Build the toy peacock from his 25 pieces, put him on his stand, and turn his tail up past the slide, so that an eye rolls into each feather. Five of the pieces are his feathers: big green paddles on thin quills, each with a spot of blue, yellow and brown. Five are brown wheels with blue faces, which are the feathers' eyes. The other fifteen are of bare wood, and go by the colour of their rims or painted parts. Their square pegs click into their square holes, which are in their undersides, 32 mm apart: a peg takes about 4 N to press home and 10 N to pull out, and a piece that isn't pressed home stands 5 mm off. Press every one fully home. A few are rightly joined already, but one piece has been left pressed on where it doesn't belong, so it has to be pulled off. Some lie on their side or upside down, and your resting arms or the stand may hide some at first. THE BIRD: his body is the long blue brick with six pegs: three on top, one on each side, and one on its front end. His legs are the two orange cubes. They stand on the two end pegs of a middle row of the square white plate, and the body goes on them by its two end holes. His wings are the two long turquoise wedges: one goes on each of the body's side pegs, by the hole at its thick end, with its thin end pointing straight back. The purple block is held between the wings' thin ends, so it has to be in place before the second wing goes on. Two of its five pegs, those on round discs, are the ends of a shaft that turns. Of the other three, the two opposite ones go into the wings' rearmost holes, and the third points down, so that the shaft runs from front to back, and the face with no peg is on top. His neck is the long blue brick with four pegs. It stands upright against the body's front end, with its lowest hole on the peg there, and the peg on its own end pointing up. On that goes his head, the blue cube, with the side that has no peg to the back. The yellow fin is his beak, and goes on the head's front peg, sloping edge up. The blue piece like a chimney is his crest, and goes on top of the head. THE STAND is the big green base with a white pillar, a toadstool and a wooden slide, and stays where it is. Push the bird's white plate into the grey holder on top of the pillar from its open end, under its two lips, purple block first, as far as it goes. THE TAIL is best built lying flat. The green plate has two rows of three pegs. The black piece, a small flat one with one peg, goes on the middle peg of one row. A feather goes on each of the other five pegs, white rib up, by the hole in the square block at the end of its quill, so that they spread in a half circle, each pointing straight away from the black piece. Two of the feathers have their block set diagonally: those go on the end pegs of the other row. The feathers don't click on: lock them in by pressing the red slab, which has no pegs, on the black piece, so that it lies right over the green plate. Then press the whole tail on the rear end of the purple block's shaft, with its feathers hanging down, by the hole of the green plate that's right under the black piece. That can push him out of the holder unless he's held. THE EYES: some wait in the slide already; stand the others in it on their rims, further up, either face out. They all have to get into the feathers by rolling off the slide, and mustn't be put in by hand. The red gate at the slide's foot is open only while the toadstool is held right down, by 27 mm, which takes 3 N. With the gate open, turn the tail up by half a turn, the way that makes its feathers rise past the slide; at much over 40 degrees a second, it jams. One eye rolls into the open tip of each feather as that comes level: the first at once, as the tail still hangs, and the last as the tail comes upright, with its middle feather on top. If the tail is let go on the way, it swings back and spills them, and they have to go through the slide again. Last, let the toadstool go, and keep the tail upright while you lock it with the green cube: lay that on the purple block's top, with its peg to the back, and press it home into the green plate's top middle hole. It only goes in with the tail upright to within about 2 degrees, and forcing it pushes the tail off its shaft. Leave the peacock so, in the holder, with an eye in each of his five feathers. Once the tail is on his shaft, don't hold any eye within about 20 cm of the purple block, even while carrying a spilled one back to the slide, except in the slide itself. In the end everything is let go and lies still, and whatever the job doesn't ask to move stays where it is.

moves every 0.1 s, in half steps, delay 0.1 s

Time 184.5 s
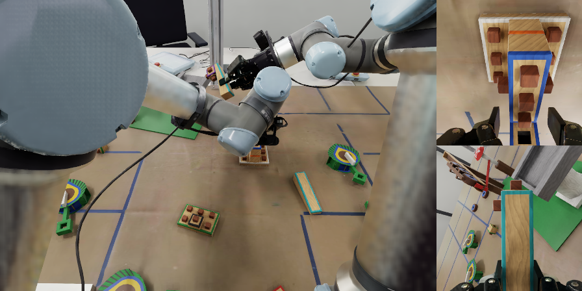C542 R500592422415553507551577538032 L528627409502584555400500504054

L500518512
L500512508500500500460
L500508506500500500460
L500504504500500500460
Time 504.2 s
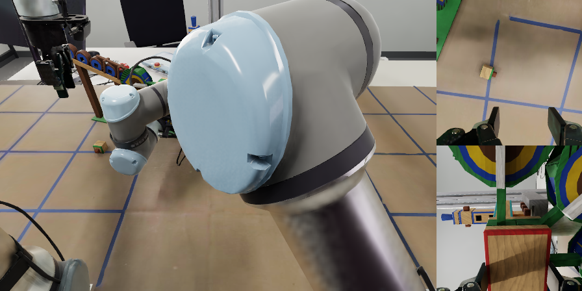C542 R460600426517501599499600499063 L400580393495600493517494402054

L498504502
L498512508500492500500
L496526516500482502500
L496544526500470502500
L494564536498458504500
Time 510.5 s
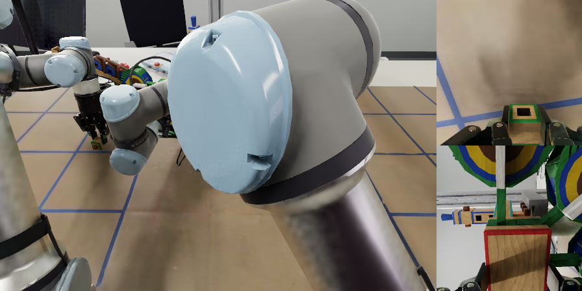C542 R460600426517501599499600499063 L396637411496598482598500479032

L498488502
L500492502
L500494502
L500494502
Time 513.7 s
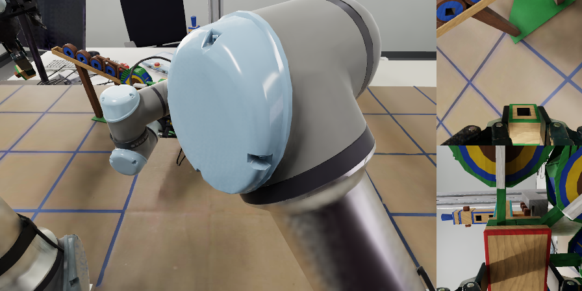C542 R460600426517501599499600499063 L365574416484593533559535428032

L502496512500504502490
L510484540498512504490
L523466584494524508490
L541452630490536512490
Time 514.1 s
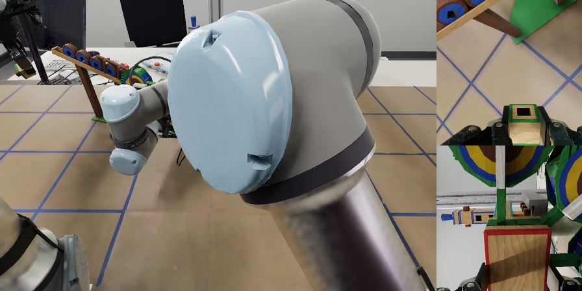C542 R460600426517501599499600499063 L365573419484593533557536426032

L564440667488548518490
L586438693486556520490
L606442699486560522490
L616452689486560522490
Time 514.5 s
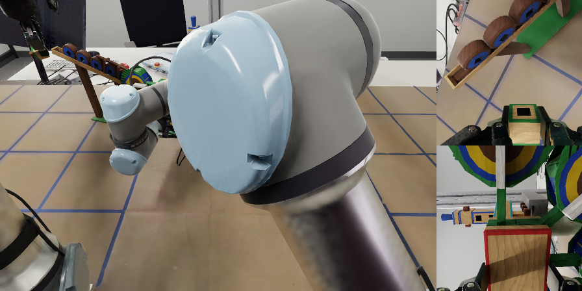C542 R460600426517501599499600499063 L373565439484593532538536415032

L614464663488554520490
L595476623490542516490
L567488581494528510490
L541494548496516506490
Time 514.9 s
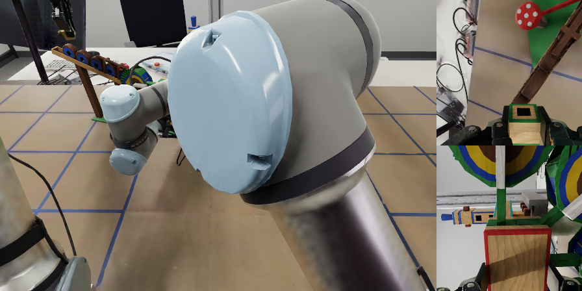C542 R460600426517501599499600499063 L386560458483593532515534407032

L522500524498508504490
L512502512
L506504506
L504504504
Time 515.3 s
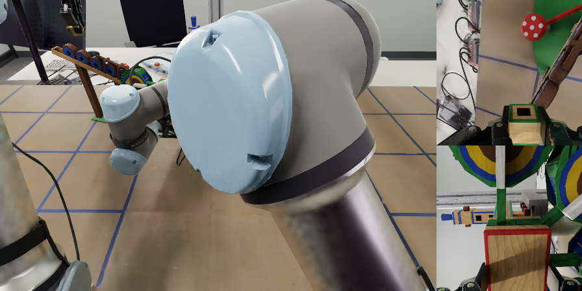C542 R460600426517501599499600499063 L388560460483593532513534407032

L502504502
hold
hold
hold
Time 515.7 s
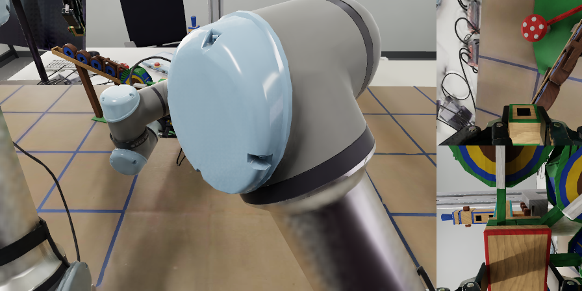C542 R460600426517501599499600499063 L388561461483593531512534407032

L510514506494504500490
L540552526480512502490
L578602543460524504490
L615648553444536507490
L633670549438540507490
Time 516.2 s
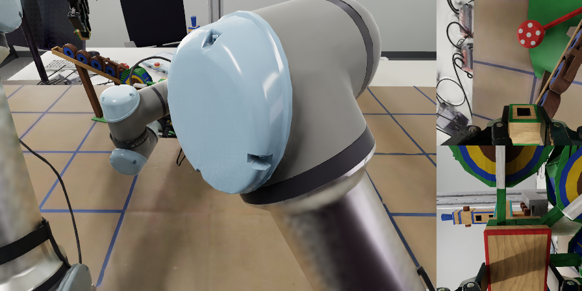C542 R460600426517501599499600499063 L394568464483596522506524403032

L620654535444536507490
L588612521460526504490
L554570509474516504490
L530538504486510502490
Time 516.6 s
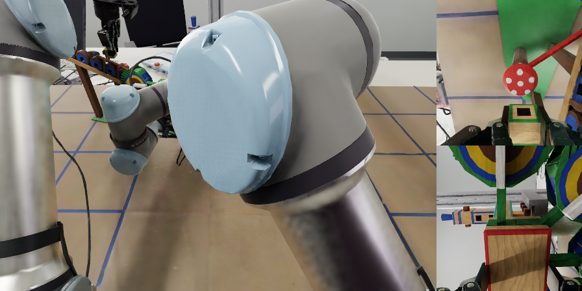C542 R460600426517501599499600499063 L408586469483598503492501400032

L514518502494504500490
L506508500
hold
hold
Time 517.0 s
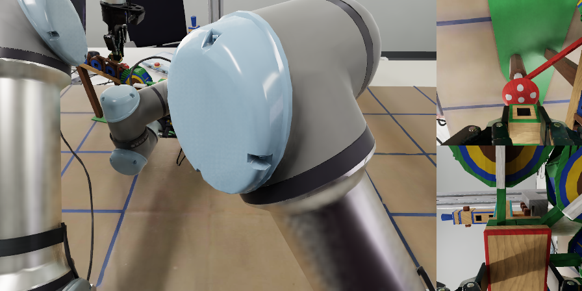C542 R460600426517501599499600499063 L409588469482598501490499400032

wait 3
L504506504
L508510508502502500490
L510512508
L510518508
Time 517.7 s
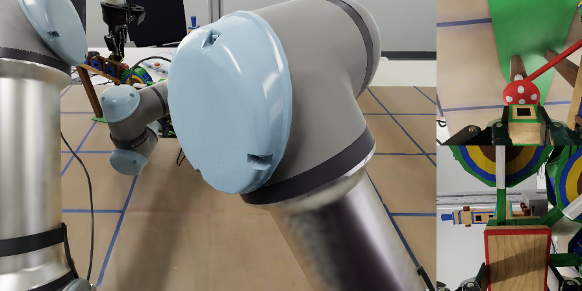C542 R460600426517501599499600499063 L410588469483599502490500400032

L508522506
L504522504
L502522502
L502522502
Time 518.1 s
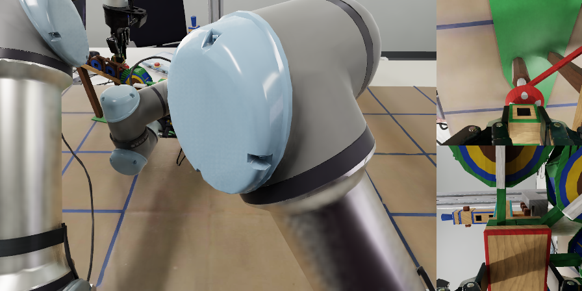C542 R460600426517501599499600499063 L410591470483599502490500401032

L502522502
L502520502
L502518500
L502518500
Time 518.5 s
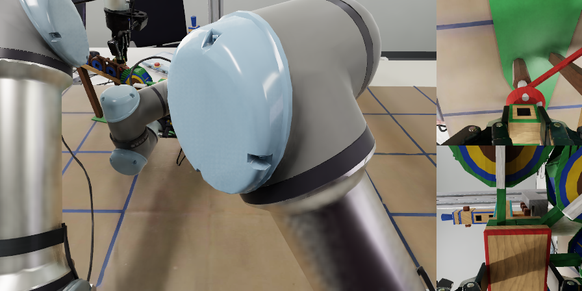C542 R460600426517501599499600499063 L410593470483599502489500401032

L502516500
L500514500
L500512500
L500512500
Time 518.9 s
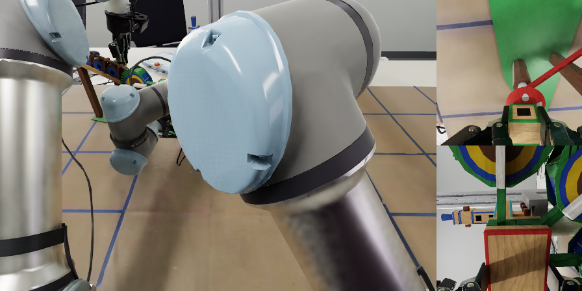C542 R460600426517501599499600499063 L411594470483599502489500401032

L500510500
L500510500
L500510500
L500510500
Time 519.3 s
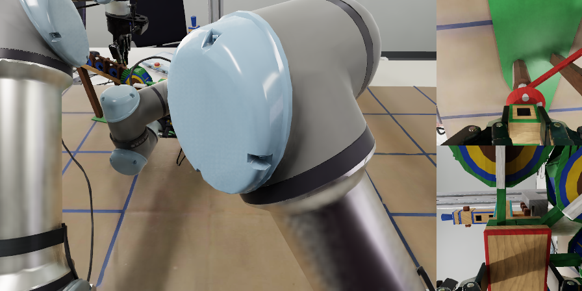C542 R460600426517501599499600499063 L411596470483599502489500401032

L500510500
L500508500
L500510500
L500510500
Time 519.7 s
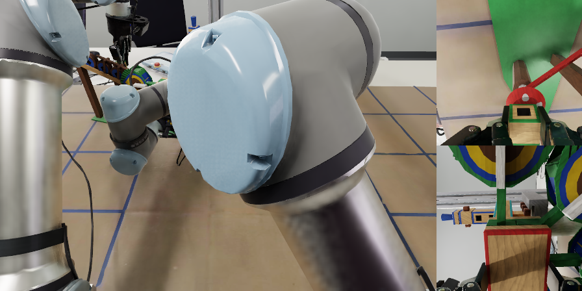C542 R460600426517501599499600499063 L411596470483599502489500401032

L500510500
L500508500
L500506500
L500506500
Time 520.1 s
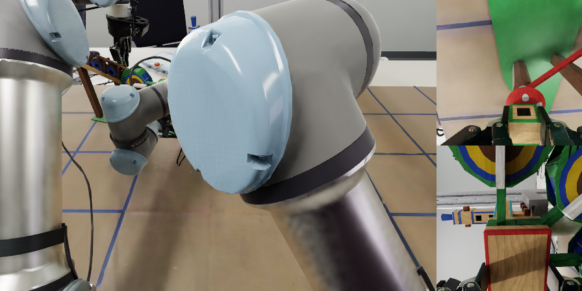C542 R460600426517501599499600499063 L411597470483598502489500401032

L500504500
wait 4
R498500500504500514490 L500504500
R496498502508500528490 L500504500
R494498502512500542490 L500504500
R494498502517500550490 L500504500
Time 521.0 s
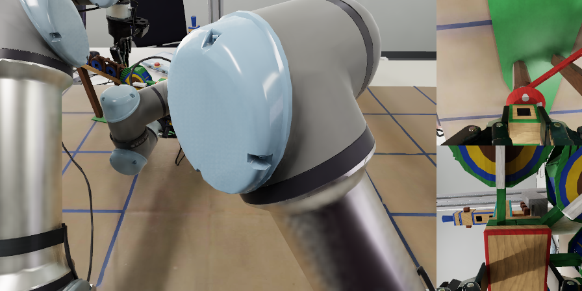C542 R460599426517500599492600501063 L411598470483598502489501401032

R492498502519500556490 L500504500
R492498502519500558490 L500504500
R492498502519500558490 L500504500
R492498502519500560490 L500504500
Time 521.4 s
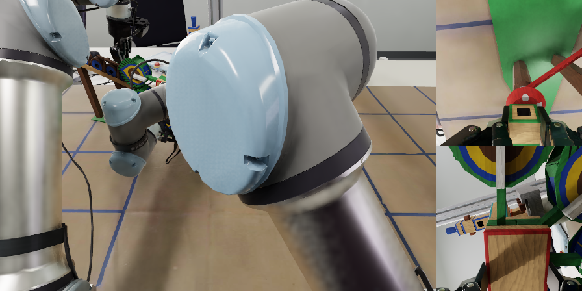C542 R459599427517497598470595509063 L411598470483598503489501401032

R494496500521500560490 L500504498
R494496500521500560490 L500504498
R494496500521500560490 L500504498
R494496500521500560490 L500504498
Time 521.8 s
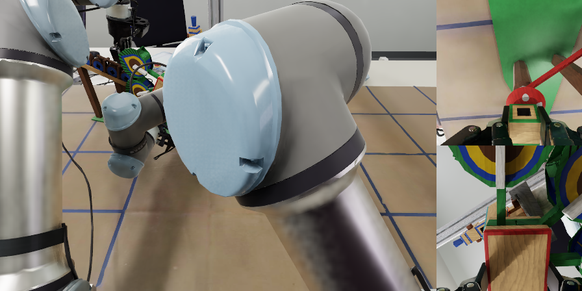C542 R458598427519493598447583516063 L410598470483598503489501401032

R494496500519500560490 L500504498
R494494500519500560490 L500504498
R494492500519500560490 L500504498
R494492500519500560490 L500504498
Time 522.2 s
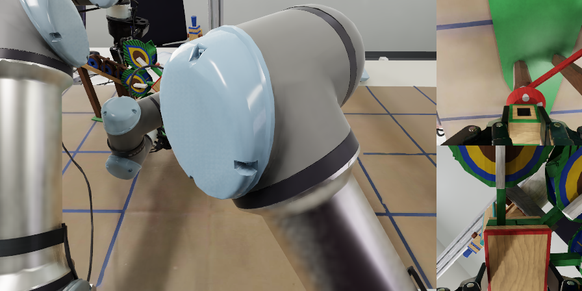C542 R457598427521490597428566522063 L411598470483598503489501401032

R494492500521500560490 L500504498
R496492500521500560490 L500504498
R496492500521500560490 L500504498
R496492500521500558490 L500504498
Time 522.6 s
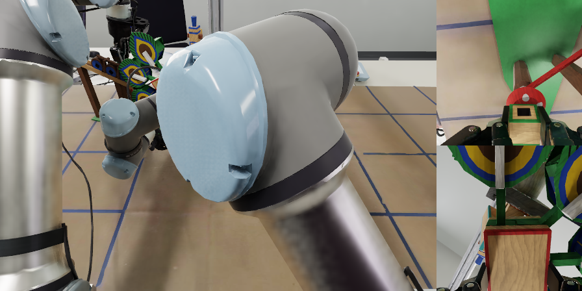C542 R457597427524488596415544527063 L411598470483598503489501401032

R496492500519500558490 L500504498
R498490500519500560490 L500504498
R498490500519500560490 L500504498
R498490500521500560490 L500504498
